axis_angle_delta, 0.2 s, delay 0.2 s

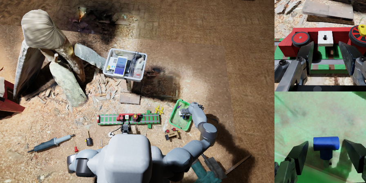R 437 -483 16, 3 3 -100, 100 8 3, 59. L 344 78 141, 85 5 -52, 5 -100 0, 41. Camera 25 -30 1568, 40 1 -92, 3 -100 0

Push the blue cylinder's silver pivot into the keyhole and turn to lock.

right position: 0.0 -0.1 -0.2; rotation: 0.19 -0.98 0.03 0.4; gripper: 1.9
left position: 0.0 0.0 0.0; gripper: 4.1
